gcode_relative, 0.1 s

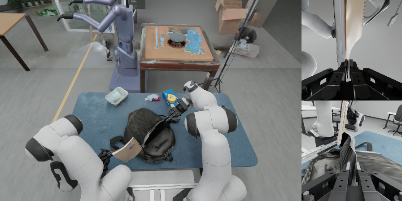R 493 -62 181, -52 78 -35, 81 58 11, 9. L 200 289 249, 24 -73 65, 96 28 -3, 3. Camera -98 78 1133, 62 -1 -78, 2 -100 3

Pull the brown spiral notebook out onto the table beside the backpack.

T1 G91 G1 X-0.3 Y-0.3 Z-0.2 A0.0 B0.0 C0.0 S0.4
T2 G91 G1 X7.8 Y10.5 Z-0.9 A0.0 B0.0 C0.6 S0.0
